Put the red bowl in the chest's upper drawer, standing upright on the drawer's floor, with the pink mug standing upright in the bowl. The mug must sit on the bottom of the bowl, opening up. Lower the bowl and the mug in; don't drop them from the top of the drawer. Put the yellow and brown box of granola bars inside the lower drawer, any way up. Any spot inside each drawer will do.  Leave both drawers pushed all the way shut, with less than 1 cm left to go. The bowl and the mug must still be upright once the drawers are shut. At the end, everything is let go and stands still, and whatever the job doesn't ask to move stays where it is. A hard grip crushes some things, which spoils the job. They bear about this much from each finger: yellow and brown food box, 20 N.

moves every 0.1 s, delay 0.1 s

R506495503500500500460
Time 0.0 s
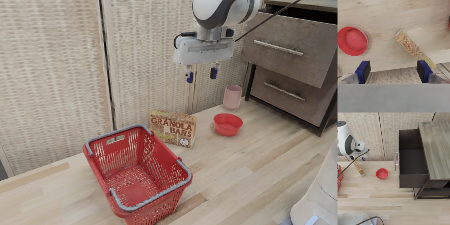C532 R526575425500600499590501543079e594470339

R512490507501500500460
R522480513501499499471
R527474515502498499490
R534468519502498498500
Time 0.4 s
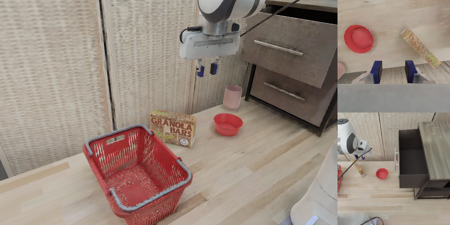C532 R533568430500600500590500544037e596470337

R539465522
R541463523501498498500
R540462523501497499500
R539463521500497499500
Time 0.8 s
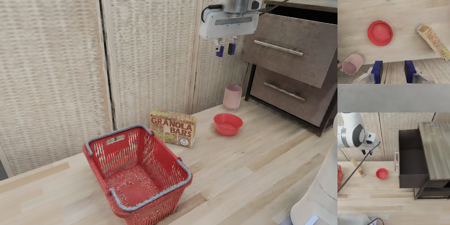C532 R549553439502600503589497546037e601470333

R539463521500497499500
R540463521500496499500
R539463520500496499500
R540462520499496499500
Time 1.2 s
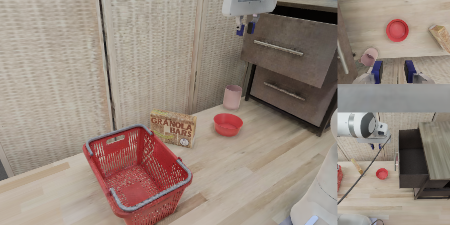C532 R566538448503600503586496550037e603470333

R539462521499496499500
R536469521498497499500
R535474520499497499500
R533486518
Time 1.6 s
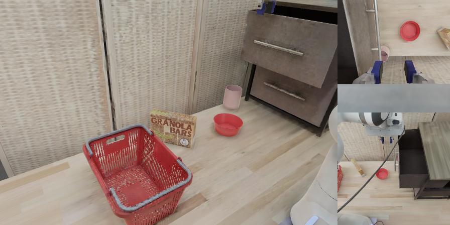C532 R582525457504600502584496554037e603470337

R532496516500499498500
R523511511
R513518508
R501521502
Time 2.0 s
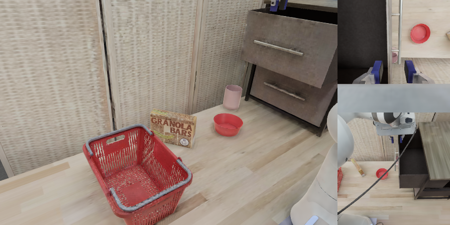C532 R591527462506600502584494555037e602470340

R496520498
R488511492
R483504488
R481499486
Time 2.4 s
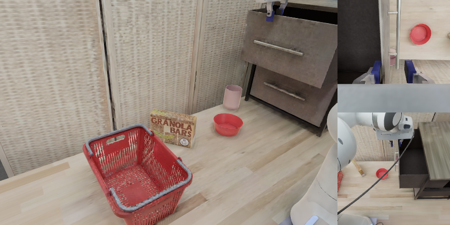C532 R588533460506600502583494555037e602470339

R480500486
R483499488
R486498490
R491493494
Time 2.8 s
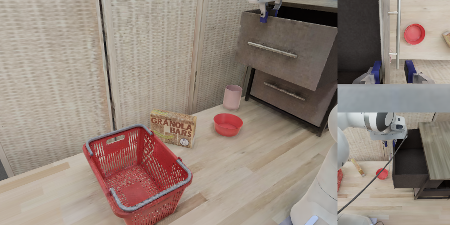C532 R581533455506600502583494555037e603470336

R495489496
R497481497
R497477497
R497481497
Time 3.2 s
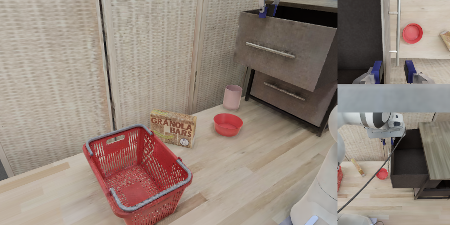C532 R580526455506600503583494555037e603470335

R498489498
R499498499
hold
hold
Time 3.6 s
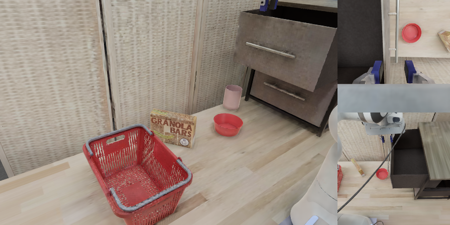C532 R579524454506600502583494555037e603470334

hold
R492501497503503497500
R485502494505504494500
R475507491509506489500
R472511489510508488500
R475520491509509490500
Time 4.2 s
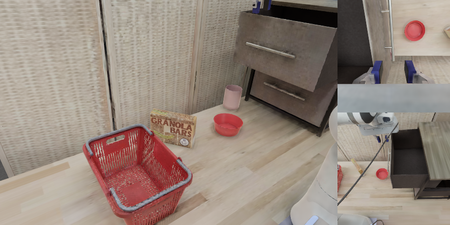C532 R570526451519598511586478546037e602470332

R479526493507510493500
R487531498505510496500
R488532499504509497500
R489533499503509498500
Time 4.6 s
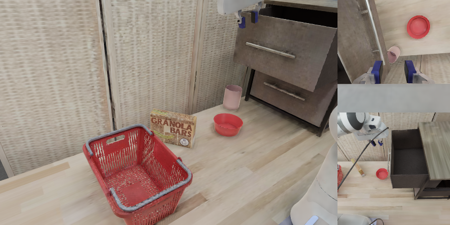C532 R563539448528595515590469531037e600470332

R490533499504510498500
R489533499504510499500
R490533499504509499500
R490533499503509499500
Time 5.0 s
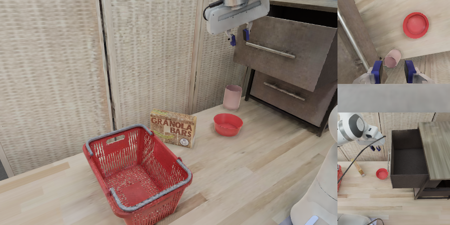C532 R558552447531594515593467516037e596470337

R489533499503509498500
R488533499503509498500
R489533499503509499500
R490533499503509499500
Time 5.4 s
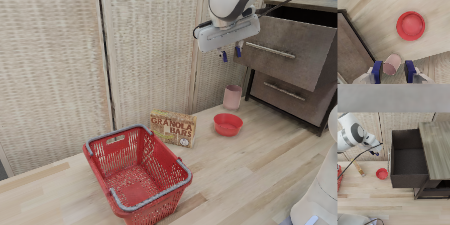C532 R553566446535593513593464501037e591470343

R491533500503508499500
R491534501503507500500
R491534501503506501500
R493534501502505502500
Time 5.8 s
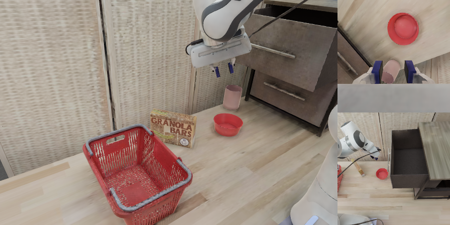C532 R550581446537592512593465489037e587472351

R493534501502505502500
R495535502502504502500
R495535503502503503500
R496535503501502504500
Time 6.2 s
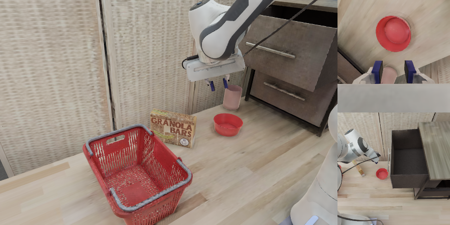C532 R547595446534593511593468483037e582474359

R497535503501501504500
R498534503501501504500
R497532503501501504500
R499521503
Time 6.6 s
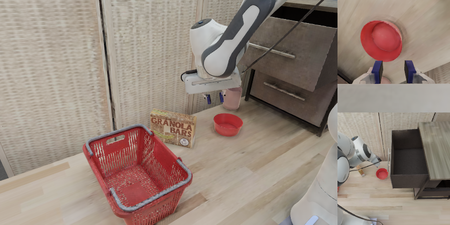C532 R546610446529595511594474480037e579478367

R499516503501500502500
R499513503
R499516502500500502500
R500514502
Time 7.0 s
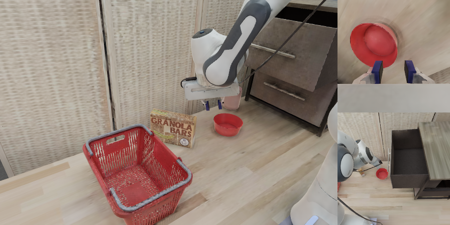C532 R545616447527596511595476480037e577480372

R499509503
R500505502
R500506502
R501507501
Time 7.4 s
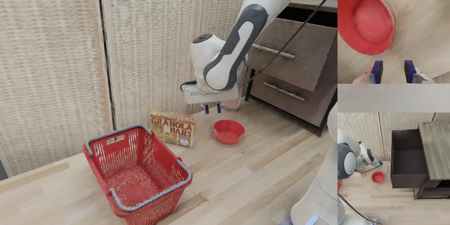C532 R545619447526596511595476480037e575482374

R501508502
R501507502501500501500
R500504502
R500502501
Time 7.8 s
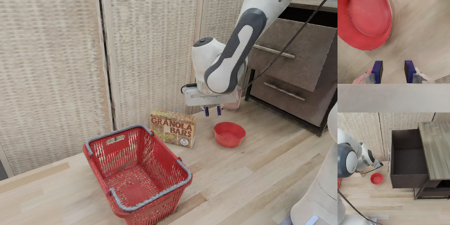C532 R546622448525596511595477480037e575483376

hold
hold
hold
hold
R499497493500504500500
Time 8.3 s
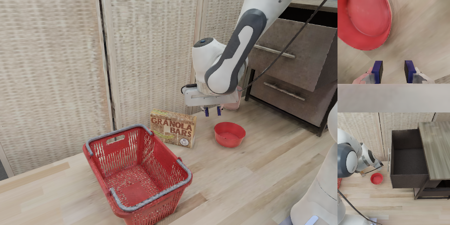C532 R546622448525596511595477480037e575483375

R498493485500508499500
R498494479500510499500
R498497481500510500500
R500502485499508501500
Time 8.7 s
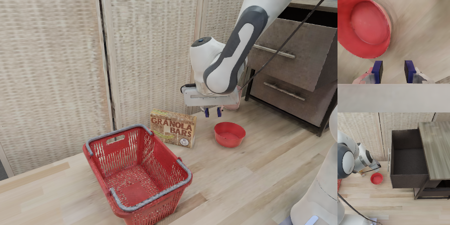C532 R545620441527596509592477467037e575482373

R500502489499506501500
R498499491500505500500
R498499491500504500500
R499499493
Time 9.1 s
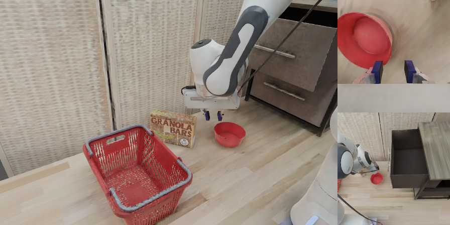C532 R544621437527596506589477460037e575481372

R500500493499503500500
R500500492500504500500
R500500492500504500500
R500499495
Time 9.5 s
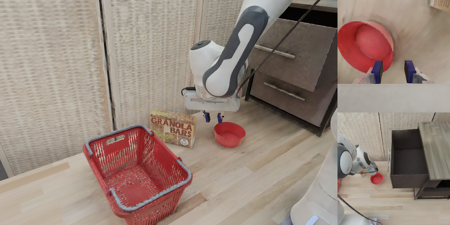C532 R544622435528596505587477456037e574481371

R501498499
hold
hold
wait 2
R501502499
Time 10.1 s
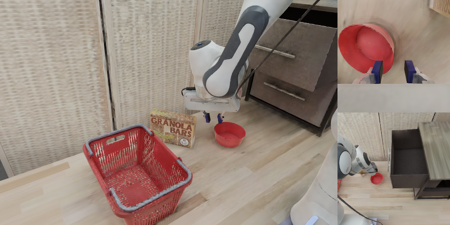C532 R544622435528596505587477456037e574481371

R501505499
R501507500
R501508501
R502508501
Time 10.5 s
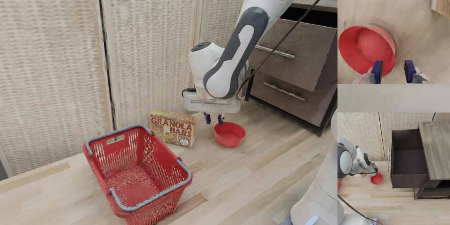C532 R545623434528596504587477456037e574481372

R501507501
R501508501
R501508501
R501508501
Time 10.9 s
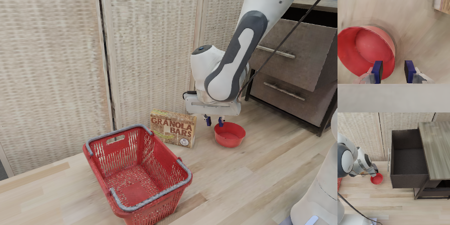C532 R546626434528596504587477456037e573482373

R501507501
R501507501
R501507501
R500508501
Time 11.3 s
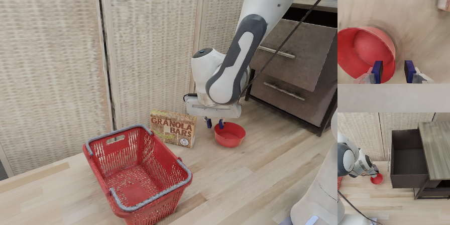C532 R547629434528596504587477456037e572484375

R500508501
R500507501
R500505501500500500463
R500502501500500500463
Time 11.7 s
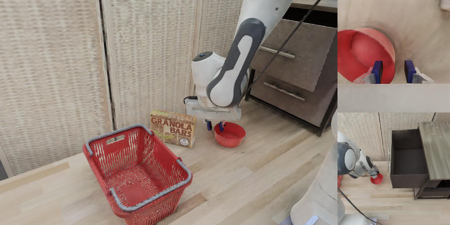C532 R547631434528596504587477456021e571485376

R500501501500500500479
hold
hold
hold
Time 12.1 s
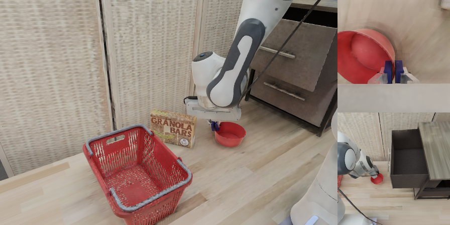C532 R547631434528596504587477456004e572484376

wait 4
R498493500
R496485500
R493470501500498500497
R492460500500495500497
R494452501500490500497
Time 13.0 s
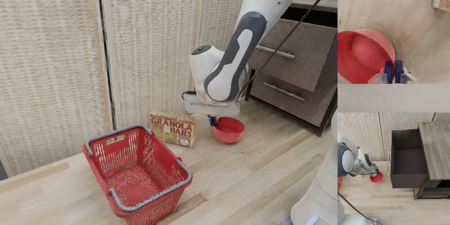C532 R544621436527596506588477459004e575481370

R495450502500486499497
R496445504500484499497
R495442503499482499497
R495441503499481500497
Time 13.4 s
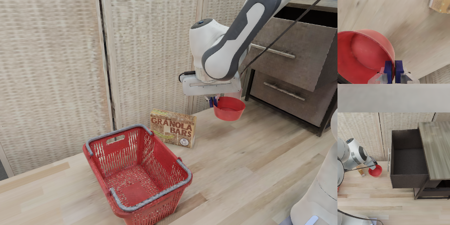C532 R541599438526596512595477482004e582474357

R495441504499481500497
R494443504499481500497
R494442504499481499497
R494442504499482499497
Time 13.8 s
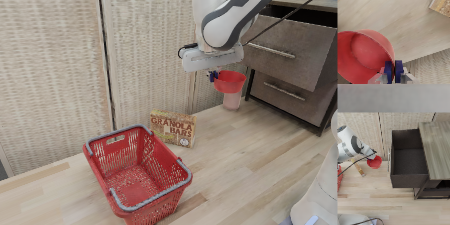C532 R539575441522596519597476511004e590470344

R496442504499482499497
R499443504499481500497
R503443503499481500497
R509445503499481500497
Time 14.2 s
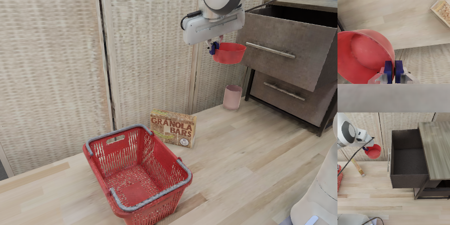C532 R538551443516596524589475537004e597470335

R511445504499481499497
R517447504499481500497
R520448504499481500497
R524457503499482500497
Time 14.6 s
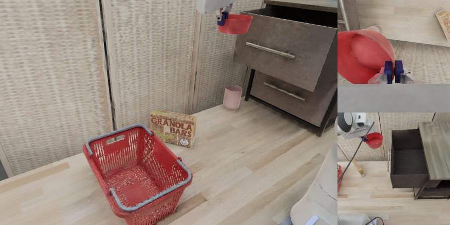C532 R544529446510596527575475562004e603470329

R524465502499484499497
R519478501499487499497
R516483501499490500497
R509491499499495501497
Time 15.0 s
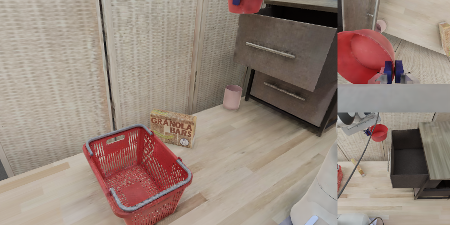C532 R553518448505596528560474575004e607471326

R505495498500498501497
R500499497
R500500498
R501499498
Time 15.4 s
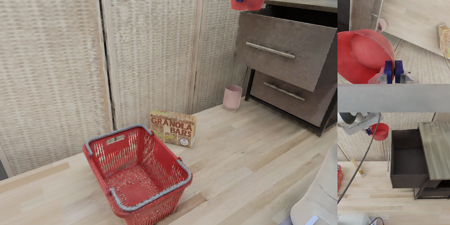C532 R554517448504596528559475577004e608471326

R501499498
R500499498
R500499498
R500499498
R500499498
R501499498
R501500498
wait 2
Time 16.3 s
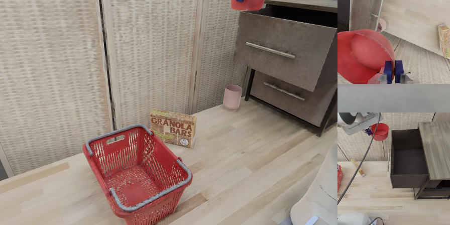C532 R554517448504596528559475577004e609471326

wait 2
R507495501500496499497
R513490502499492499497
R524485505499487500497
R529484505499484500497
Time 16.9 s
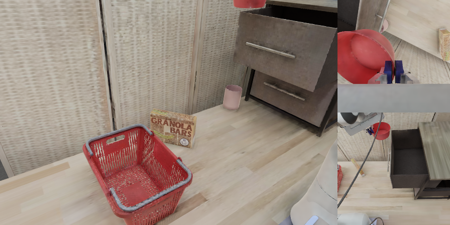C532 R559513449502596528550474583004e611472325

R532488506499482500497
R532492506499481500497
R532497508499480501497
R533501508499480500497
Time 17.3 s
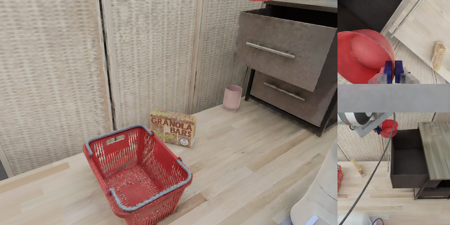C532 R573510452495596528525474593004e616473324

R532502507499481500497
R531502507499481500497
R532502507499480500497
R534502508499480500497
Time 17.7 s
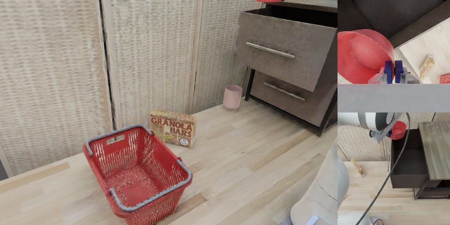C532 R587511455488596525497475597004e621474326

R531505508499481501497
R530509508499482501497
R525519508499486500497
R519526508499490500497
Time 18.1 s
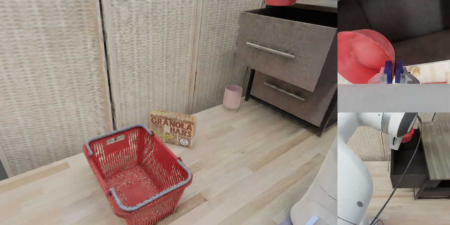C532 R600516458483596520473476593004e624475328

R510532507500495500497
R506534506
R504534504
R506534505
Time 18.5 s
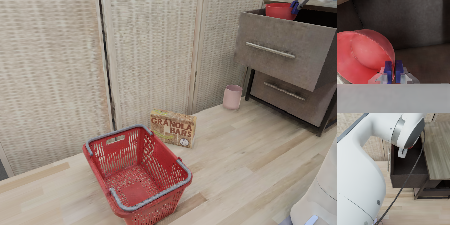C532 R604530460482596519469476592004e625475331

R506533505
R505534505
R504534505
R504534505
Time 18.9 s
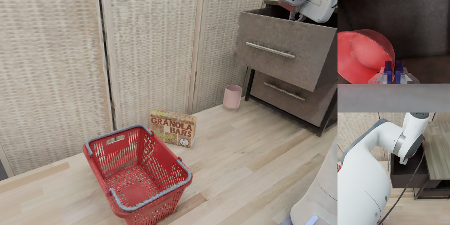C532 R606544461482597519469476592004e624475333

R504531504
R503528504
R502526503
R502523503
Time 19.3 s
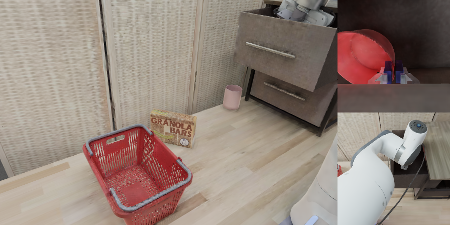C532 R607557462482597519469476592004e623474336

R501517503
R501512503
R501511502
R501511501
